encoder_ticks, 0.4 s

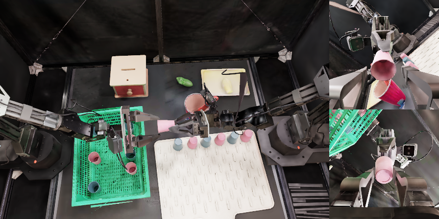R joints 0 -5 55 0 -49 46, 2 -24 227, 0 100 -1, -70 1 71, 32. L joints -3 -5 56 -5 -50 47, 3 27 227, 4 -100 -4, -70 0 -72, 52. Camera -305 1 968, 45 0 -90, -5 -100 -2
2049,1988,2677,2046,1488,2575,32,2017,1989,2683,1991,1484,2582,52

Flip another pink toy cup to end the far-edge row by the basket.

2052,1943,2567,2061,1936,2403,22,2049,1736,2813,2021,1731,2594,52
